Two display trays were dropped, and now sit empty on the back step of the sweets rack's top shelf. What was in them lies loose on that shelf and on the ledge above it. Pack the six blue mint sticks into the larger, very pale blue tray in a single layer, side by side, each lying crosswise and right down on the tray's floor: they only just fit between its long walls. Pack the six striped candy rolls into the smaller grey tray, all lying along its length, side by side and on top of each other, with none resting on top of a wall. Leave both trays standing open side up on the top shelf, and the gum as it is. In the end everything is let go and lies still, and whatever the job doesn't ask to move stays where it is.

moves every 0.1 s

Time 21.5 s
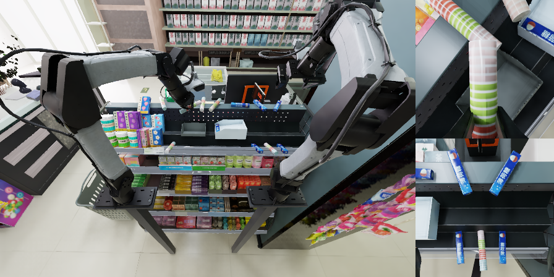C545 R578559381501588547600500499098 L485590389536588532554508416017

L529522477515563494490
L527526491514553493490
L526530499513545493490
L513527504510532494490
L500521505508521494490
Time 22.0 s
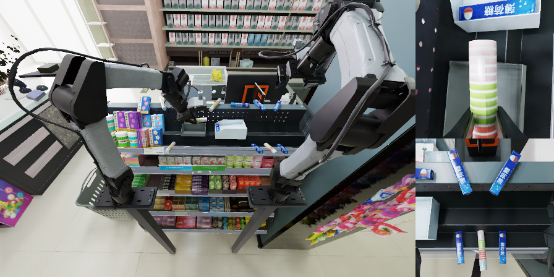C545 R578559381501588547600500499098 L488605386550585514504514401017

L495508504507512494490
L498502502506508494490
L505498499505507494490
L508495497503506495490
L508493497503504495490
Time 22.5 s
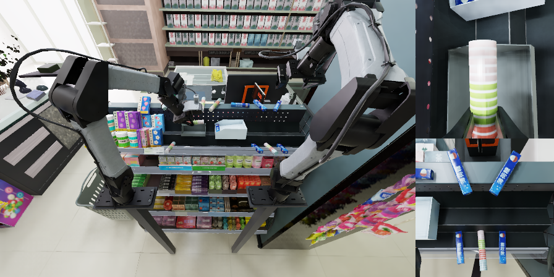C545 R578559381501588547600500499098 L485609388552584514498518402017

L507493497502503495490
L507494497502503495490
L507494496501503496490
L506494497501502496490
L504494498501502497490
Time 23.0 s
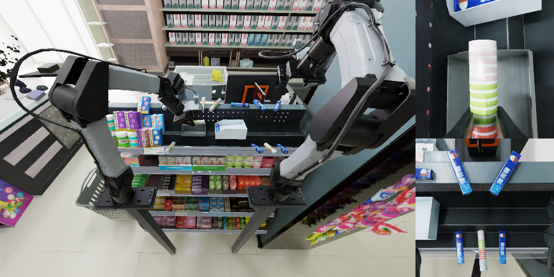C545 R578559381501588547600500499098 L486608387555583513497518402017

L503494498
L502495498
L501496499
L500497499
hold
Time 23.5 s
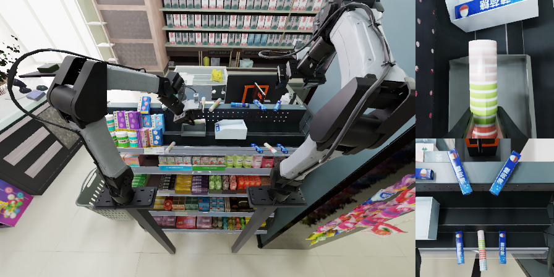C545 R578559381501588547600500499098 L487607387556582514496519402017

hold
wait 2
L500505506500499501504
L500510512
L499513513
L498516514500499501490
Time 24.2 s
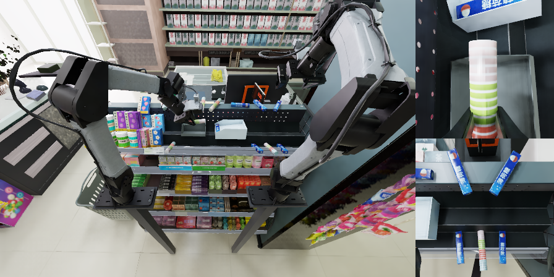C545 R578559381501588547600500499098 L487608388556581514496520402017

L495516512
L493515510
L493516506
L495518504498500501504
L497525503
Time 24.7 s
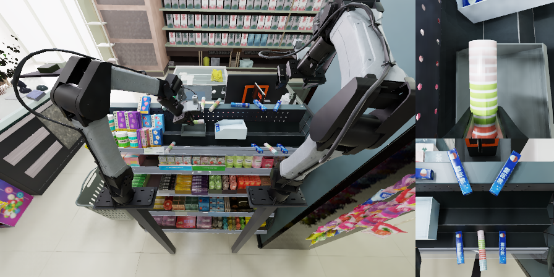C545 R578559381501588547600500499098 L485611390556581516497522402017

L499532504498500501490
L499535504
L500533505498499501504
L500522506
L500514506499499500490
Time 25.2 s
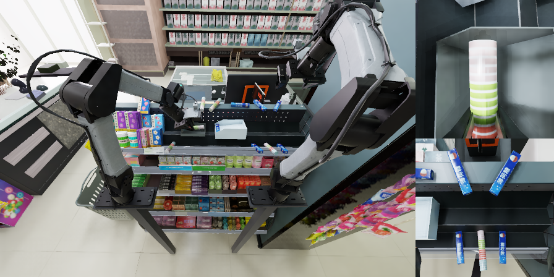C545 R578559381501588547600500499098 L485619390556582515496520402017

L500509505
L499509503
L498510502498499501514
L498510502498499501509
L498509502498499501506
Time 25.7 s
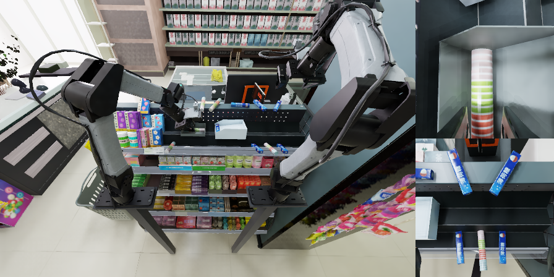C545 R578559381501588547600500499098 L485620391556581515496521402027

L499506501
L499503500
L499502500
L499502500
L499491499
L499480499
L500465499498489502500
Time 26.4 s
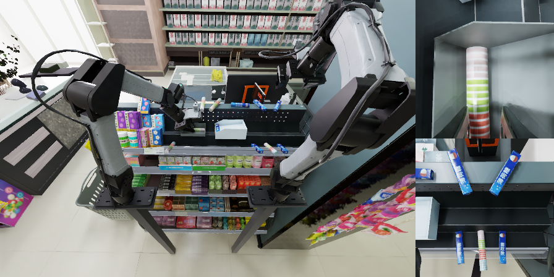C545 R578559381501588547600500499098 L485620391555582513497518402026

L503451501497478503500
L506440502495461503500
L510436503493449503500
L510440505490439502508
L505446508488431502508
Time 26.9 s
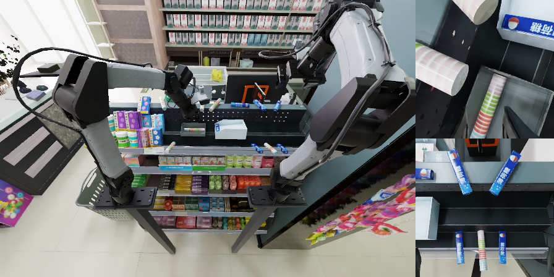C545 R578559381501588547600500499098 L491600393543585530541512410031

L501452513487426501514
L499460516486424500510
L497474520486428500505
L493480520487432500500
L490486515491449502500
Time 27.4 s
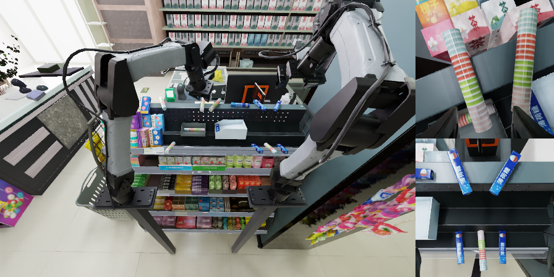C545 R578559381501588547600500499098 L500585404517590541594498466042

L488488508494464503500
L486493497496479505500
L488494493498488504500
L490495492499493504500
L493494495501496504500
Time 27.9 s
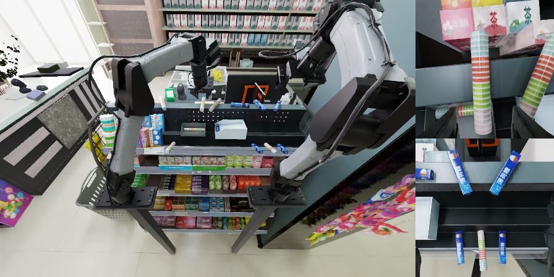C545 R578559381501588547600500499098 L498584405507592538599497489042

L495493497502497503500
L496493498503498503500
L498494499502499502500
L499495499
L500495499
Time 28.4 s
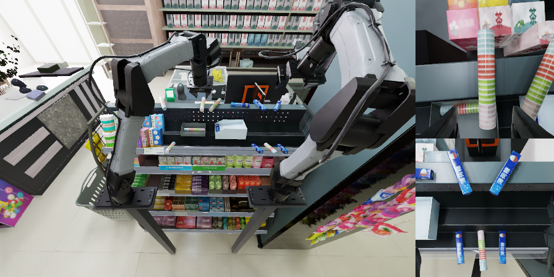C545 R578559381501588547600500499098 L497583405504592539600500491042

hold
hold
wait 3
L501507503
L502516507
L503525510
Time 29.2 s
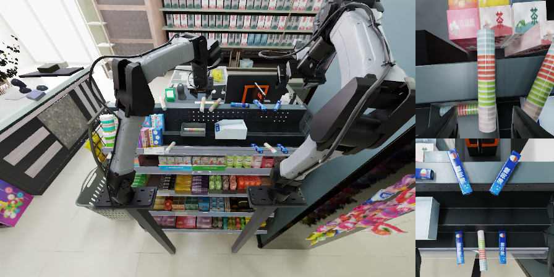C545 R578559381501588547600500499098 L497585405503592539600501491042

L503530513
L503527514
L504523514
L502519513
L501517512
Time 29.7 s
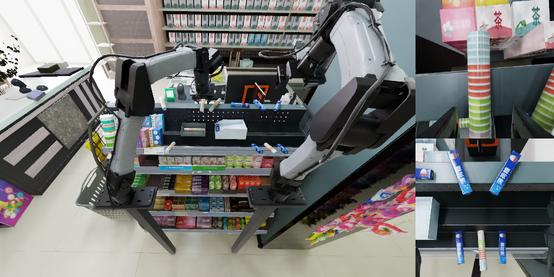C545 R578559381501588547600500499098 L499592408504592540600500491042

L499517510
L498517509
L498517507
L497516505
L497515504
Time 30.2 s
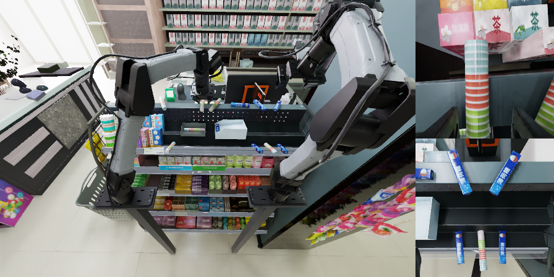C545 R578559381501588547600500499098 L500593409505591541600499491042

L497514504
L497513504498500501488
L497513504498500501488
L497512503498500501493
L498508501
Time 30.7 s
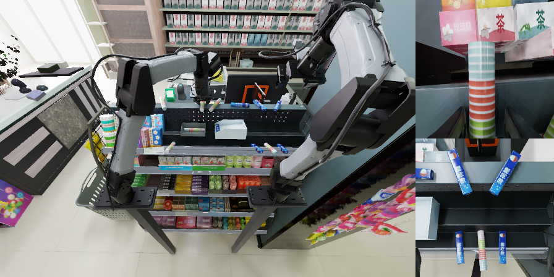C545 R578559381501588547600500499098 L499596410503592540600500491031

L501503500
hold
L501499499500501500479
L500499499500500500479
L500499499500500500489
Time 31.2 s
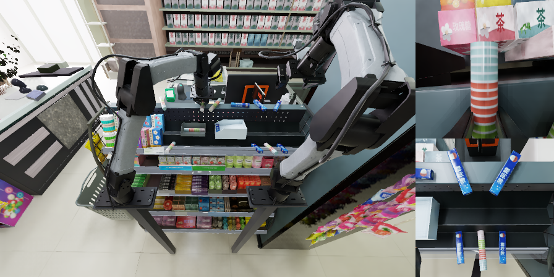C545 R578559381501588547600500499098 L499597410504592540600500491017

L500499499500500500493
L500499499500500500493
L500499499500500500493
L500491499500500500483
L500482499
L498480496501506500490
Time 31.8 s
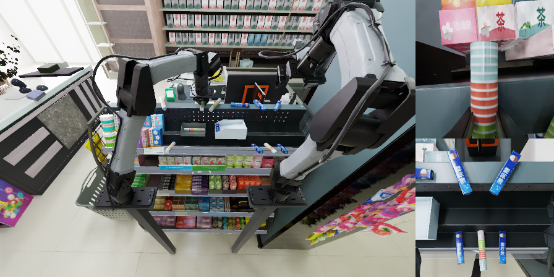C545 R578559381501588547600500499098 L499595410504592539600500490017

L497481494503512500490
L490488483506526500490
L485484477510538498490
L482481470513551495490
L486483471516561493490
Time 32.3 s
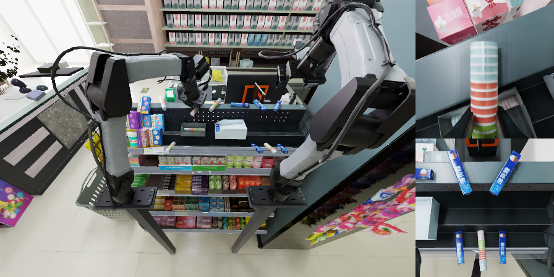C545 R578559381501588547600500499098 L490597399516592537589502455017

L497487476517567490490
L504490477516571489490
L514496479514569490490
L519500479512567491490
L522504480510559492490
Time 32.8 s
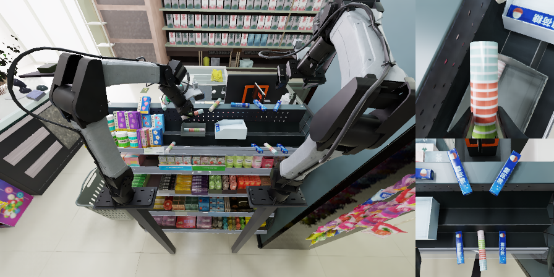C545 R578559381501588547600500499098 L486600391547586520534504406017

L521512482507551495490
L513516487504535496490
L505512493503522496490
L502504497504512495490
L500503498502507495490
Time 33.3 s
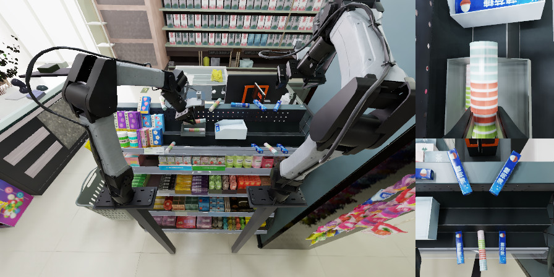C545 R578559381501588547600500499098 L487608388552585505499506400017

L502501498501504496490
L504496500501503495490
L504495500501502495490
L504495499500502496490
L504495499500501496490
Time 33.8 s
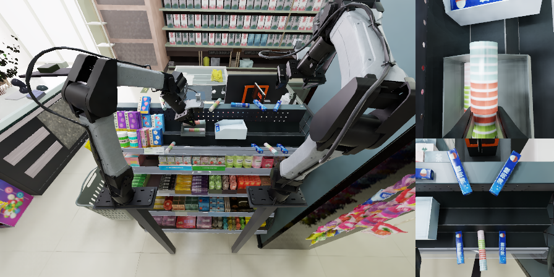C545 R578559381501588547600500499098 L487609388553585505497508400017

L504494499500501496490
L503495499500501497490
L502496499
L501496500
L501497500
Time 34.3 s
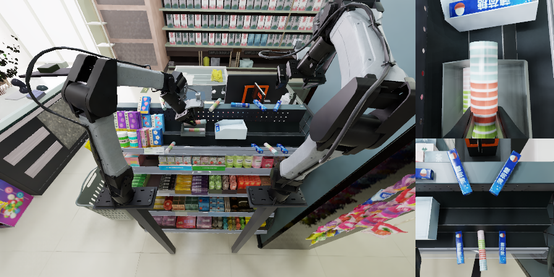C545 R578559381501588547600500499098 L488608387555584504496507400017

L500497500
L500497501
L500498501
L500498501
L500498501
L500498501
L500498501
L500498501
L500498501
L500498501
L500498501
L500498501
L500498501
L500498501
L500498501
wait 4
L496504500500500500504
L494507501
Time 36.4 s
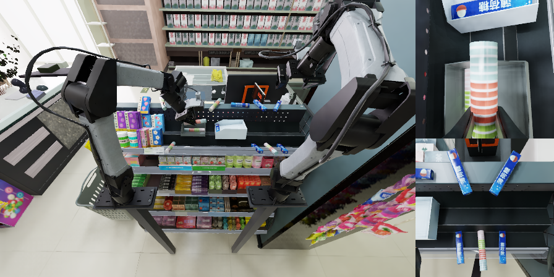C545 R578559381501588547600500499098 L487608388555583504497508400017

L493511501
L494515499499500500490
L494518497
L493518496
L494518496
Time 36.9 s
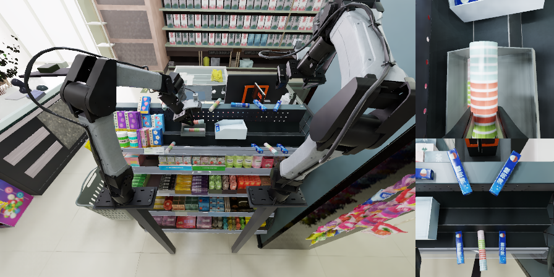C545 R578559381501588547600500499098 L485610389555583506497509400017

L496517496
L499522496
L500527496
L501530496
L501531497
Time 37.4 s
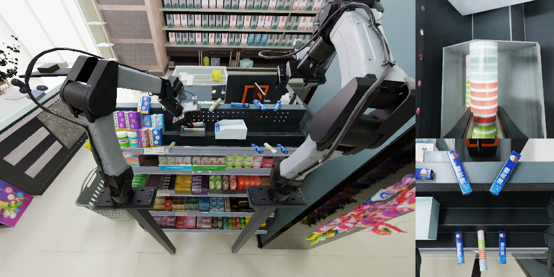C545 R578559381501588547600500499098 L484613389556583507497510401017

L501528497497500500490
L500524496496500501504
L500521495496500501500
L500519495496500501490
L500519495495500501514
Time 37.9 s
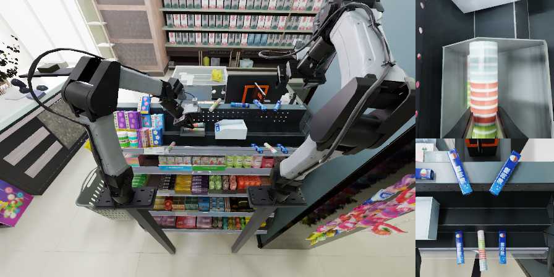C545 R578559381501588547600500499098 L485615390556582508497512401018

L499519494495500501509
L499517493495500501506
L500511494497500500500
L501503498
hold
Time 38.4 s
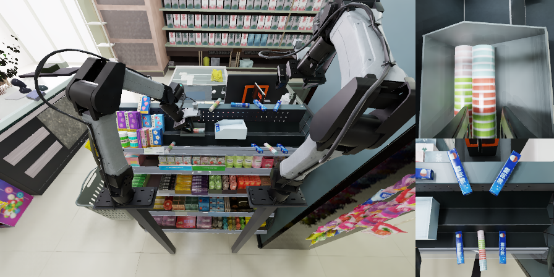C545 R578559381501588547600500499098 L484620388555583505497508400026

hold
L501490499
L500481499
L505468501499493501500
L510456505499486502500
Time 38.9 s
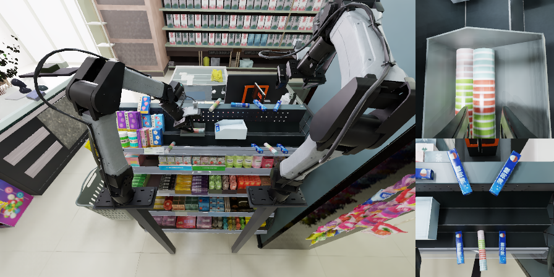C545 R578559381501588547600500499098 L485617389555583505500506400026

L517445510498471504500
L523440512497460506500
L526439516495449507508
L525440521493442507508
L523445526492438507514
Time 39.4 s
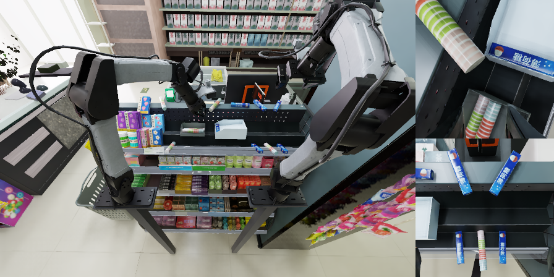C545 R578559381501588547600500499098 L500594393546586524542502409035

L521457528490436508510
L513475525489444508505
L506485520490453508500
L495492512492467508500
L491492507496478508500
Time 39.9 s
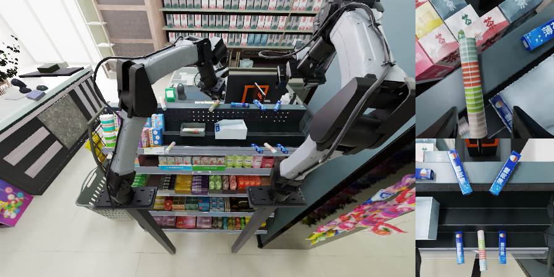C545 R578559381501588547600500499098 L513583404528590534582495444042

L487496500497487507500
L488497497499492506500
L490497497500495505500
L493496500502497504500
L495495501503497504500
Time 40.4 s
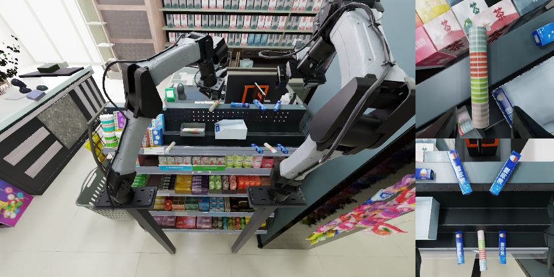C545 R578559381501588547600500499098 L511583403523592532586496450042

L495495503504498503500
L497496502503498503500
L498498502502499502500
L499498501
hold
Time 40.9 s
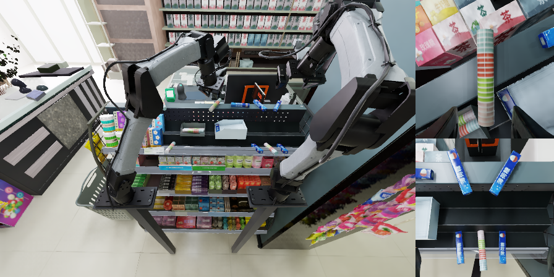C545 R578559381501588547600500499098 L510582403520592535587500451042

hold
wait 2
L503509503
L505517505
L507527509
L508532511
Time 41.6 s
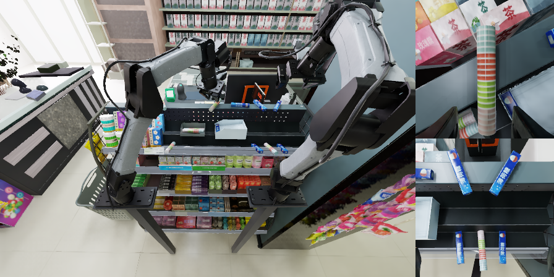C545 R578559381501588547600500499098 L511587404518592534587501451042

L509527513
L509523514
L508517512502501498500
L506514510
L503512509
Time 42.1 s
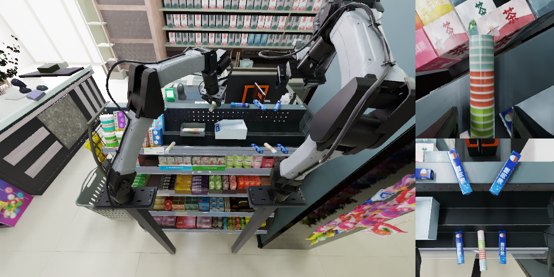C545 R578559381501588547600500499098 L513594407519592535587500451042

L502511507
L501510506
L501508504
L500507503
L499506503
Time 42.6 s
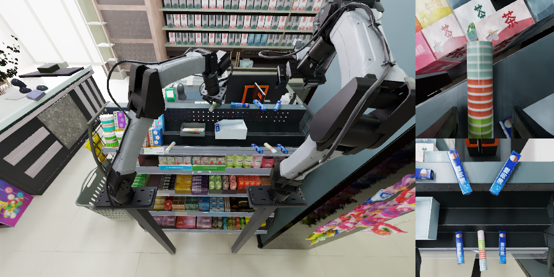C545 R578559381501588547600500499098 L514595407520592535587500451042

L499506503499501500487
L499506503499501500487
L500505501499501500493
L500504501
hold
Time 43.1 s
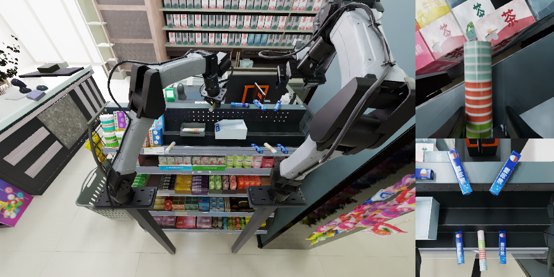C545 R578559381501588547600500499098 L515596408520592535587500451030

hold
L499500501500500500480
L498500501500500500480
L499500500500500500489
L499500500500499500493
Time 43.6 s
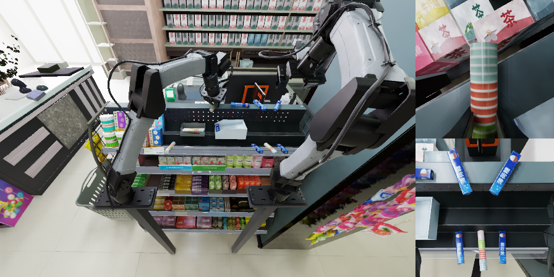C545 R578559381501588547600500499098 L515596408520592534587500450017

L499500500500499500493
L499500500500499500493
L499492500500499500483
L499483500
L496480496501504500490
L493479493503508499490
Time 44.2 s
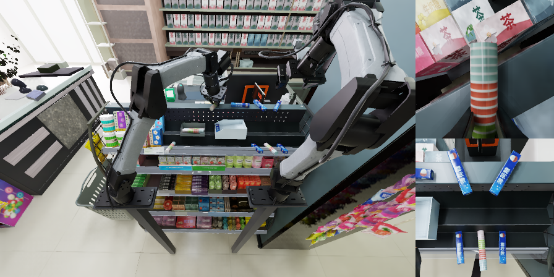C545 R578559381501588547600500499098 L514596408520592534586500449017

L483484481505520498490
L477480473509531495490
L468485462511546494490
L469491460513557492490
L473499461514562489490
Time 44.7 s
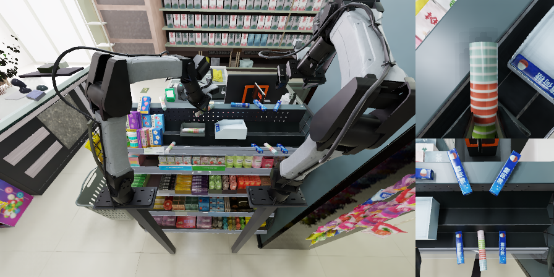C545 R578559381501588547600500499098 L498598395535590526558501419017

L477506461513565489490
L485509466511558490490
L492506472512551489490
L500500482511536489490
L502498488510524490490
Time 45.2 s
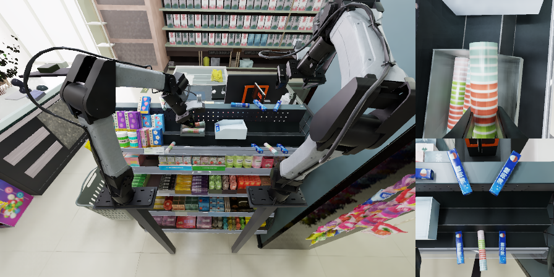C545 R578559381501588547600500499098 L486610385548587504506501400017

L504492496508514491490
L504490499507509492490
L506485501506506493490
L507484500505504494490
L507482499504503494490
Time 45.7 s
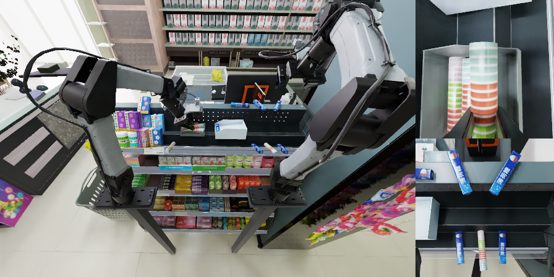C545 R578559381501588547600500499098 L485613385551586504498505400017

L506483498503502495490
L506483497502502495490
L506483497502502495490
L505484498502502496490
L504489498501502497490
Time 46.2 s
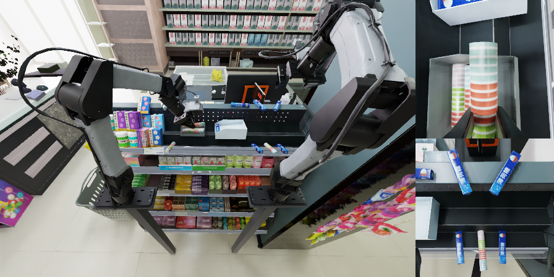C545 R578559381501588547600500499098 L486609384555584505497507400017

L502495499
L502498500
L501498501
L501498502
L501499502
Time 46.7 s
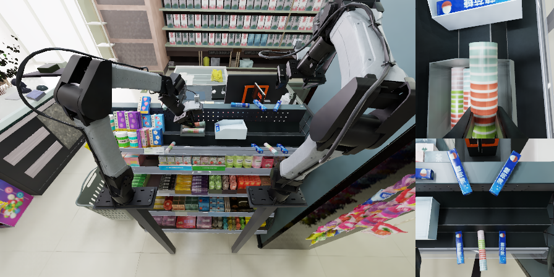C545 R578559381501588547600500499098 L487608384556583504496507400017

hold
hold
hold
L498505500500499501504
L496510500
L495513500
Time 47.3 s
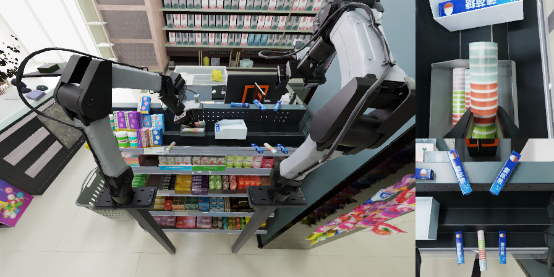C545 R578559381501588547600500499098 L487608384556583504496508400017

L493517500500499501490
L491519499
L489518500499499501504
L491517500
L493517500499500501490
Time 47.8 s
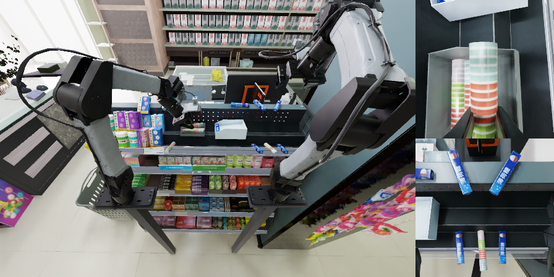C545 R578559381501588547600500499098 L485611385556583505497508400017

L496521499
L498525498499500501504
L497524498
L497520498498499501490
L498514499
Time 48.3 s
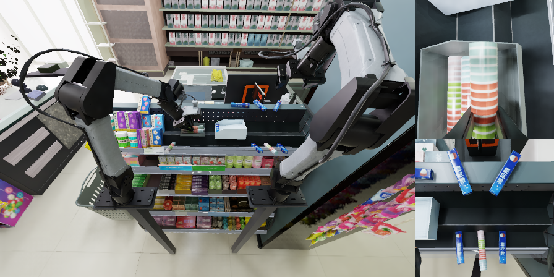C545 R578559381501588547600500499098 L485615385556583506496509401017

L498512498498499501504
L497513497497499501514
L497513497497499501509
L497512497497499501505
L497508498
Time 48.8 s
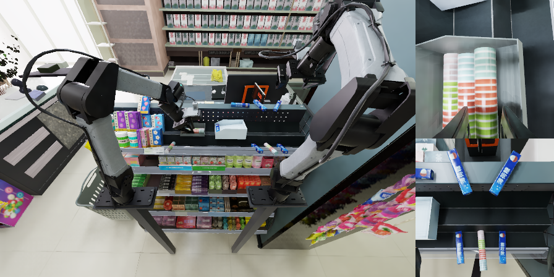C545 R578559381501588547600500499098 L484617384555583505496508400026

L498504499
hold
hold
L500490499
L500480499
L496470502500490501500
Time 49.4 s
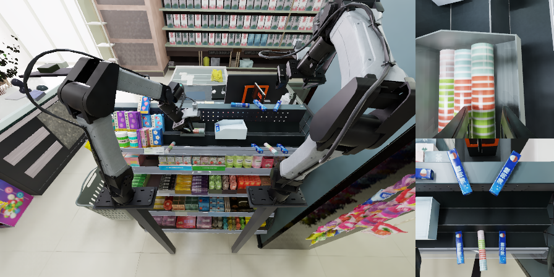C545 R578559381501588547600500499098 L484617384555584504497506400026

L492461508500480501500
L484455514500462503500
L477452520500448504500
L471453524498437505508
L467456526497431505508
